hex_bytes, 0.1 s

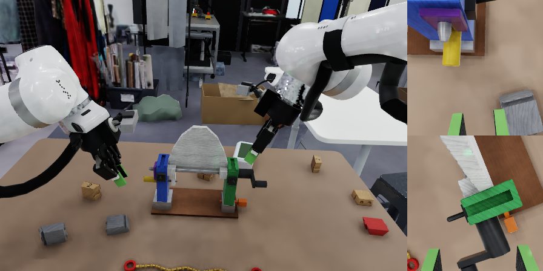R 146 392 607, -40 91 -5, 34 20 92, 64. L -185 468 588, 41 91 3, 11 -1 -99, 28. Camera 593, 3 49 87, 100 -6 0

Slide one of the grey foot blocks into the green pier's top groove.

8057F880285583C8DB43F7968577E08187BA7C343E
